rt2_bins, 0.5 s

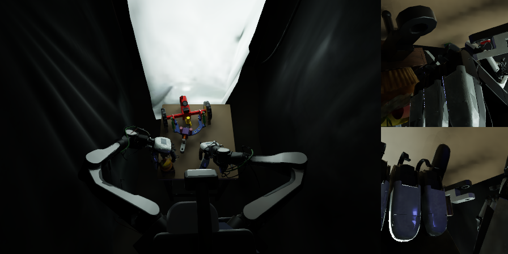R 309 -30 41, -25 76 -60, -91 3 42, 65, tips 47 118 64, 48 28 72, 27 74 -2, 39 71 -18, 48 69 -36. L 306 157 44, -74 -29 -60, 37 -93 0, 68, tips 30 -126 65, 35 -27 75, 25 -74 9, 40 -72 -4, 57 -69 -15. Camera -100 38 1163, 49 -1 -87, 1 -100 1

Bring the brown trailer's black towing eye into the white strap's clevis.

0 128 128 128 128 128 128 66 128 128 128 128 128 128 128 128 128 128 128 128 128 128 128 125 109 132 135 108 93 122 128 128 128 128 128 128 128 128 128 128 128 128 128 128 128
